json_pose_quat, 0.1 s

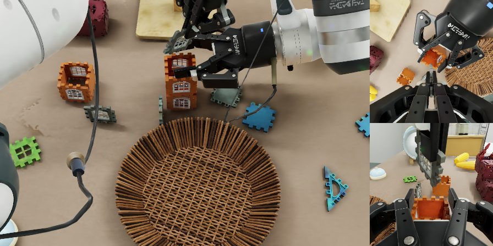R 555 35 119, -13 98 -18, 99 13 0, 54. L 559 16 193, -7 24 -97, -79 -61 -9, 6. Camera -7 2 867, 50 2 -86, 4 -100 0
{"right": {"position": [0.555, 0.035, 0.119], "rotation": [0.483, -0.507, -0.575, -0.423], "gripper": 0.054}, "left": {"position": [0.559, 0.016, 0.193], "rotation": [0.093, -0.893, 0.434, 0.082], "gripper": 0.006}}

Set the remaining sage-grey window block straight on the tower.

{"left": {"position": [0.555, 0.034, 0.203], "rotation": [0.068, -0.937, 0.340, 0.047], "gripper": 0.000}}
